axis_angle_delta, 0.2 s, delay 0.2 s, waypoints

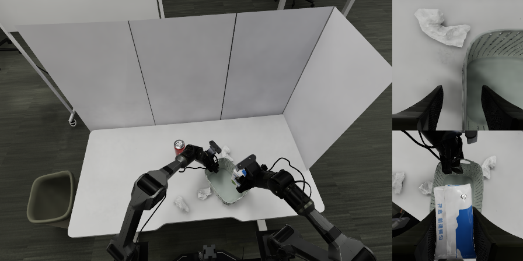R 221 -169 260, 46 33 -82, 59 -81 0, 36. L 370 -83 71, 12 -43 -90, -86 -50 12, 46. Camera -107 19 1074, 57 -2 -82, -7 -100 -2

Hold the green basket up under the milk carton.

right position: 0.0 0.0 0.0; rotation: 0.10 -0.79 0.60 0.3; gripper: 0.0
left position: 0.2 -0.1 0.4; rotation: -0.65 -0.76 -0.08 0.7; gripper: 0.0
